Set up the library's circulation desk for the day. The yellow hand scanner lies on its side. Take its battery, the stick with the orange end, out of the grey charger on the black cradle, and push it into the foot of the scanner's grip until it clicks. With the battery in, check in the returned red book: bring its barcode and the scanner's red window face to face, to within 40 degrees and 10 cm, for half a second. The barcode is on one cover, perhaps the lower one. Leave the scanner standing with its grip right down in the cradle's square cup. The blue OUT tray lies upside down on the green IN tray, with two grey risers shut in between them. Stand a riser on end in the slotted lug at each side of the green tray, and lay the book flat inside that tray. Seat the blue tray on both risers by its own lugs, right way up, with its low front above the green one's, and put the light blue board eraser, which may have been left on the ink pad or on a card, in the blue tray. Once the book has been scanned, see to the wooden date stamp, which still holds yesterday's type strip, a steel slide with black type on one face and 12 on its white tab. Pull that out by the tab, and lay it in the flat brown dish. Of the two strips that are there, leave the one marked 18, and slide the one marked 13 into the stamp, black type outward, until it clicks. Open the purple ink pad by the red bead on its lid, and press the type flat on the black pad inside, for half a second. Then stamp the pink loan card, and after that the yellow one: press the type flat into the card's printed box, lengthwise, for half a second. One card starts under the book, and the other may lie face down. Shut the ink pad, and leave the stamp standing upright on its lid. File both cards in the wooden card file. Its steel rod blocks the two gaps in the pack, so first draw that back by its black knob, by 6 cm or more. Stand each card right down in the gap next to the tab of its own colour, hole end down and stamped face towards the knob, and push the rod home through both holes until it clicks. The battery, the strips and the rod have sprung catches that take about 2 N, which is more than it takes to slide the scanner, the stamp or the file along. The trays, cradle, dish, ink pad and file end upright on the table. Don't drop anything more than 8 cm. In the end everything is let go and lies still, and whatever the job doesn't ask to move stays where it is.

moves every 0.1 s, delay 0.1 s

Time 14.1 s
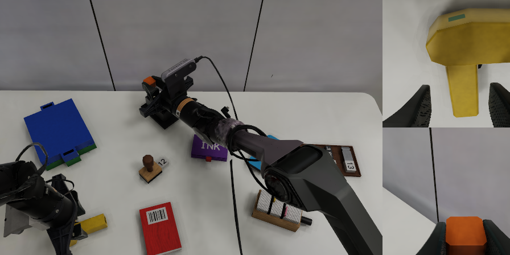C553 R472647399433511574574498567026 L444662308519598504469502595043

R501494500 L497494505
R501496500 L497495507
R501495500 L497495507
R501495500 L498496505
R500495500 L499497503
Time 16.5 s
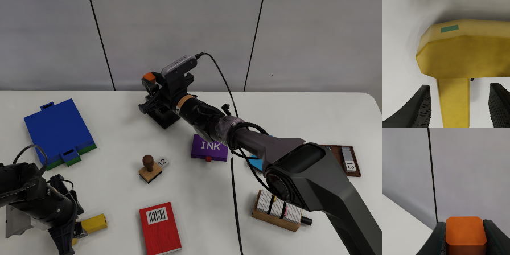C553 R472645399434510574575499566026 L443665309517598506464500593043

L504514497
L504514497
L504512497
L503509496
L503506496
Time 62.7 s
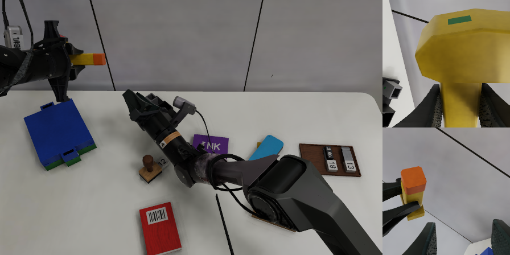C553 R465637378438478575531581550040 L438618389523558578500420560026

L486481500512505523490
L487483500511505524490
L488484499510505524490
L489484497509505525490
L492485496509505525490
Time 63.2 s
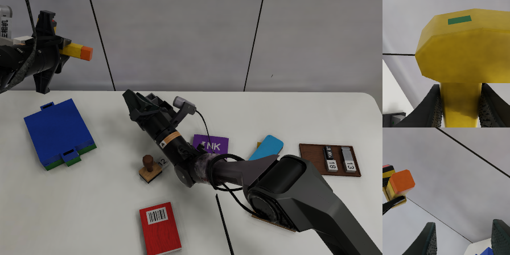C553 R465637378438478575531581550040 L433611389513551585528416547026

L494485495509505525490
L497487494508505525490
L498487493508505526490
L499491495506504519490
L500492495505504518490
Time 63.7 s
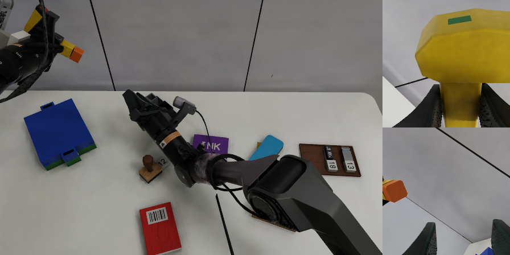C553 R465637378438478575531581550040 L431607387504546589556425536026

L501492495505504517490
L502493495505503517490
L502493494505503517490
L503493494505503518490
L503493493505503518490
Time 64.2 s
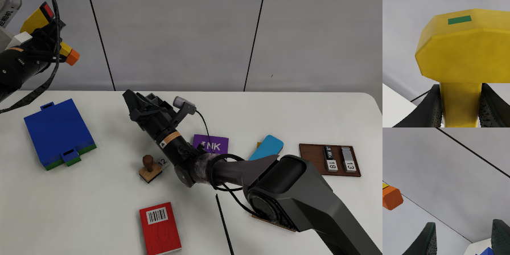C553 R465637378438478575531581550040 L430605384500542591572437529026

L503494495503502512490
L501495497502501507490
L501497499501500503490
L501498500
hold
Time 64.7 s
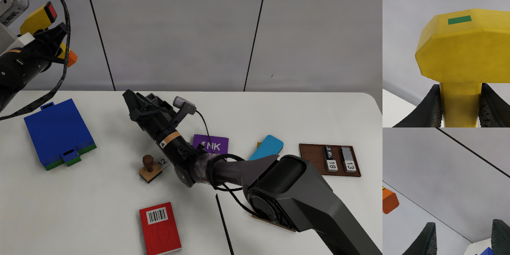C553 R465637378438478575531581550040 L431604383498540592580445525026

L501498500
L501498500
L503497495503501509490
L505496491504503516490
L507496487505505521490
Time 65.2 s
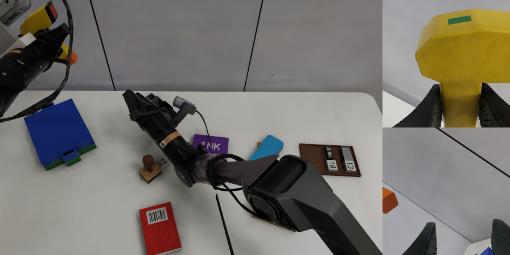C553 R465637378438478575531581550040 L432604382497538592582448524026

L508495486505506524490
L509495485505506525490
L510495484505506525490
L512496483505506525490
L514497482505506524490
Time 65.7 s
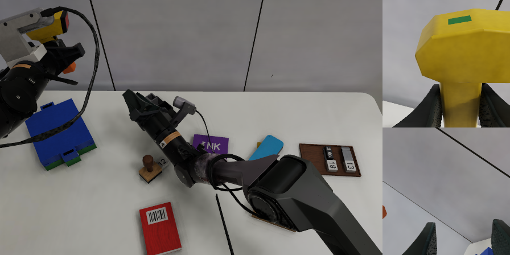C553 R465637378438478575531581550040 L435602375494531595596475514026

L516498481505507524490
L518499480505507524490
L520502478505508525490
L521504476505508525490
L522509474504509524490
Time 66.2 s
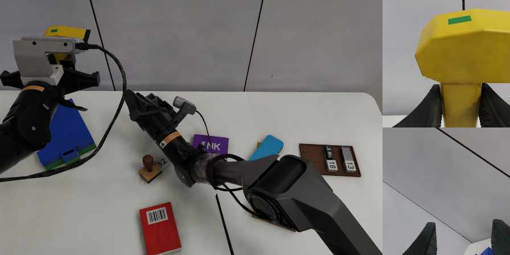C553 R465637378438478575531581550040 L442603367495523597600507503026

L523512472504510523490
L524517472503510522490
L524520471502510522490
L518516479502507516490
L516518480501508515490
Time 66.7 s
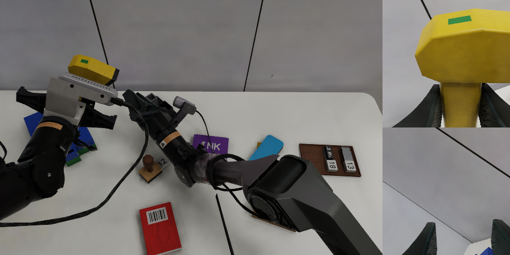C553 R465637378438478575531581550040 L451610355503520598592537490026

L516521479500508515490
L516522479500508514490
L516526478499508514490
L515529478498509514490
L514531478497509514490
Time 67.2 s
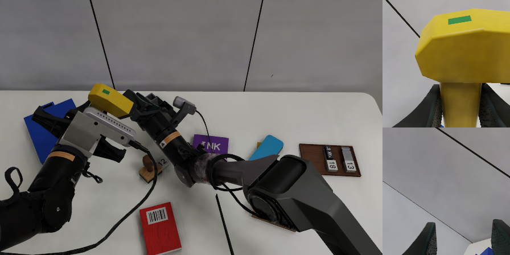C553 R465637378438478575531581550040 L457618346510521597582554480026

L513536478496509514490
L512539477495509514490
L511540478495509514490
L510541478494509514490
L508541478493508514490
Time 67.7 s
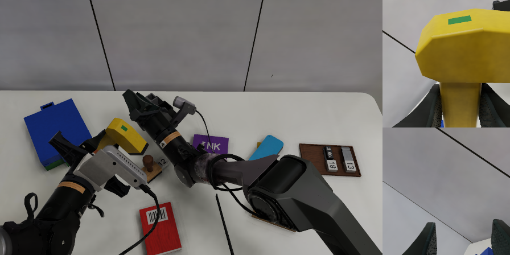C553 R465637378438478575531581550040 L462631336517529594568566467026

L507538479493508513490
L504529484495506510490
L501525487495504508490
L501523488495504507490
L501522488495504507490
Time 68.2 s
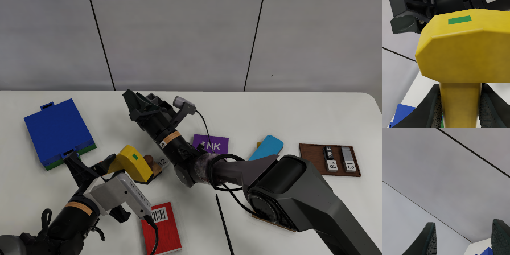C553 R465637378438478575531581550040 L463642329520538590555572457026

L500521489496503506490
L500518491496503505490
L500516492497503504490
L500515493497502504490
L500515492497502504490
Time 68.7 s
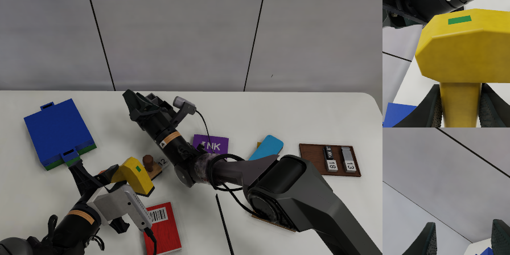C553 R465637378438478575531581550040 L464647326521543588548573452026

L499514493497502504490
L498513493497502504490
L498511495497501503490
L498509496498501502490
L499508496
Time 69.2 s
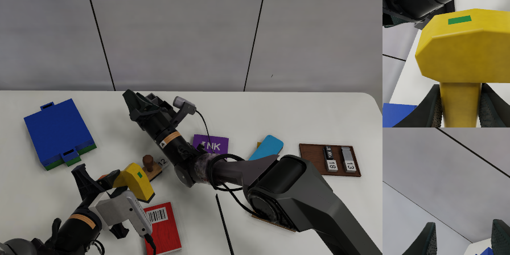C553 R465637378438478575531581550040 L464650325522545587545574450026

L499507497
L498507497
L498507497
L498506497
L499503499
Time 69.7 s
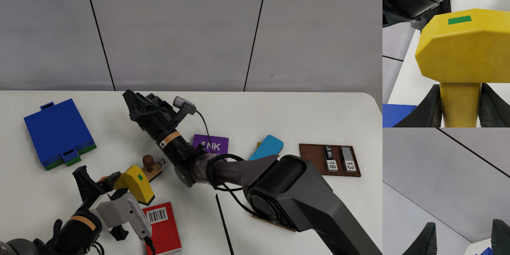C553 R465637378438478575531581550040 L464651324522546586544574449026

hold
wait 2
R512498510501502500500
R523497520501505500500
R531495527501507501500
R538494531501508501500 L507489508502500495490
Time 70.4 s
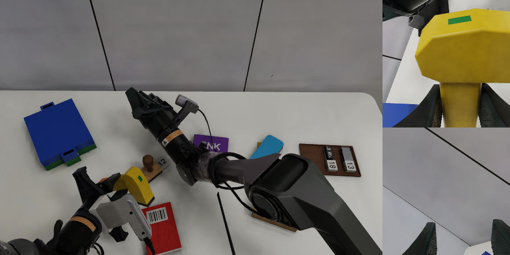C553 R468637380439478576532581549040 L464652324522547586544574449026

R539494530501508501500 L515478515504501490490
R537493527502508501500 L522470520506501486490
R536493525502507501500 L526466522507502484490
R536494524501507501500 L526465523506503484490
R537494524501507501500 L527464523506504484490
